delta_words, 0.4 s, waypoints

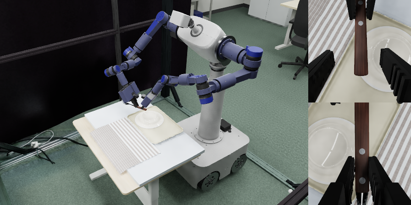R -122 1131 1619, 44 86 -25, -48 -1 -88, 13. L -66 1112 1585, -45 86 23, 46 0 89, 42. Camera 1302, 0 56 83, 100 0 0

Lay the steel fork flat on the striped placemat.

R right 0 tipaway 0 close 13 L left 6 down 9 away 2 tipaway 0 close 7
